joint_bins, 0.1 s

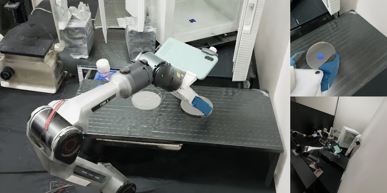R joints -36 57 -51 4 44 133, 276 -173 19, 58 -41 -71, -57 -82 1, 81. Camera -564 -175 696, 78 13 -62, 17 -99 0

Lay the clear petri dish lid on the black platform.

128 128 128 128 128 128 139
